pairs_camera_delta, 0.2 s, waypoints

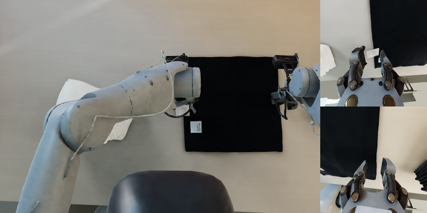R 381 -18 1260, -7 17 98, 100 0 7, 41. L 70 -17 1247, 7 17 98, 100 -2 -7, 39. Camera 1271, 0 -17 -99

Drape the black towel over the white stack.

R: position x=-1 y=+1 z=+1 rotation rx=-0.2 ry=-0.1 rz=+0.2 grip=-1 | L: position x=+3 y=+2 z=+7 rotation rx=+0.1 ry=+0.0 rz=+0.1 grip=+1
